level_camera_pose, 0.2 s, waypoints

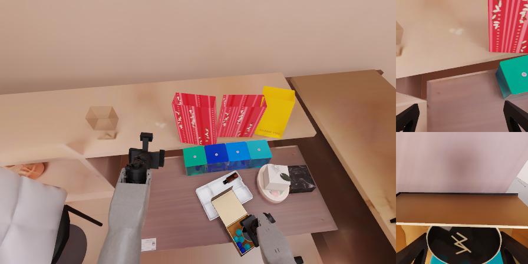R 226 1031 175, -3 100 4, 49 5 -87, 73. L -217 704 425, -5 64 76, 99 12 -4, 89. Base. Camera 1070, -2 80 60, 100 2 0
R556758294497600504549505413073 L446676356495564576599512496089 B500500500

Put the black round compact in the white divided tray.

R557754294498600504549504413067
